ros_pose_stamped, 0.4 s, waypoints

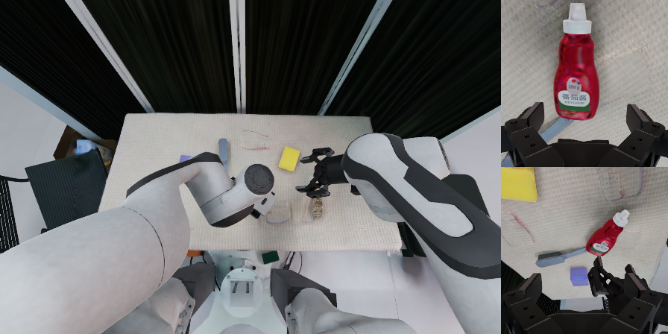R 410 -160 253, 10 62 -78, -99 16 0, 85. L 363 34 115, 11 19 -98, -85 53 1, 85. Camera 189 -12 856, 36 1 -93, 7 -100 1
right_pose: {position: {x: 0.4097, y: -0.1601, z: 0.2530}, orientation: {x: -0.611, y: 0.718, z: 0.214, w: 0.255}}
right_gripper: {position: 0.0850}
left_pose: {position: {x: 0.3630, y: 0.0338, z: 0.1151}, orientation: {x: -0.482, y: 0.869, z: 0.055, w: 0.094}}
left_gripper: {position: 0.0849}

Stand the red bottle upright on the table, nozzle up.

right_pose: {position: {x: 0.4194, y: -0.1517, z: 0.2425}, orientation: {x: -0.596, y: 0.713, z: 0.235, w: 0.284}}
left_pose: {position: {x: 0.3668, y: 0.0144, z: 0.0912}, orientation: {x: -0.466, y: 0.877, z: 0.056, w: 0.105}}
